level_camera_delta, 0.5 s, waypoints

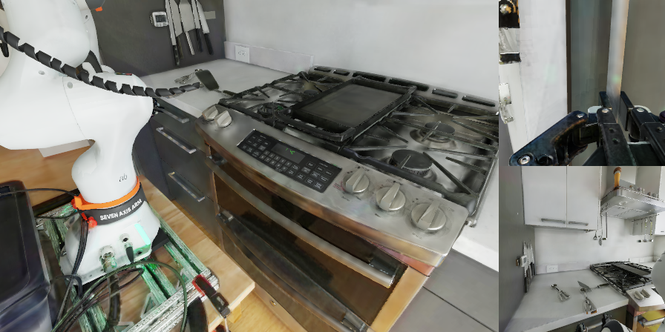R -428 446 1082, 65 46 60, -33 89 -33, 14. Camera 371, -1 59 81, 100 2 0

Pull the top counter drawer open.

R373503385500499501486
